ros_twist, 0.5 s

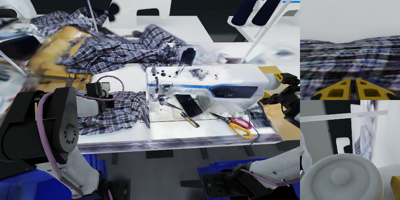R 382 -524 171, 99 8 -13, -14 3 -99, 94. L 432 282 20, 70 -1 -71, -2 -100 0, 5. Camera 20 83 596, 56 -5 -82, -6 -100 3

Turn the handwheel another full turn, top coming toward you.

right_twist: {linear: {x: -0.033, y: -0.002, z: 0.041}, angular: {x: -0.02, y: 0.74, z: 0.01}}
right_gripper: {position: 0.094}
left_twist: {linear: {x: 0.000, y: 0.000, z: 0.000}, angular: {x: 0.00, y: 0.00, z: 0.00}}
left_gripper: {position: 0.005}
